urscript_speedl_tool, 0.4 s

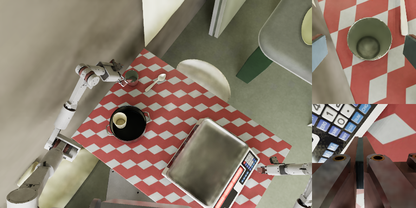R 482 1334 83, -24 97 5, 97 23 6, 0. L -142 1284 539, 46 84 29, 52 1 -85, 77. Camera 1406, 0 96 29, 100 0 0

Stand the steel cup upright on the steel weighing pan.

speedl(in_tool([0.000, 0.000, 0.000, 0.00, 0.00, 0.00]), a=5) # right
rq_move(255) # right
speedl(in_tool([-0.013, -0.001, 0.030, -0.01, 0.00, -0.01]), a=5) # left
rq_move(0) # left
